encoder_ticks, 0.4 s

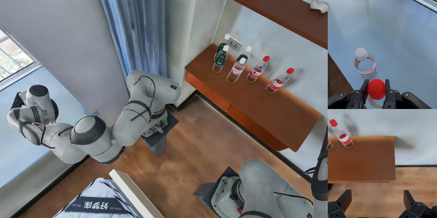R joints -4 -64 -8 -161 -2 126 -9, 347 -362 406, 49 1 -87, -1 -100 -1, 88. L joints 24 -78 107 -111 118 134 -61, -536 788 82, -44 41 -80, 68 73 0, 31. Camera -265 -29 1004, 30 31 -90, 71 -71 0
2007,1318,1953,218,2022,3477,1951,88,2321,1165,3269,785,3390,3568,1356,31

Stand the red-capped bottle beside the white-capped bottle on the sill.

2007,1318,1953,218,2022,3477,1951,88,2273,1109,3310,845,3464,3595,1323,0
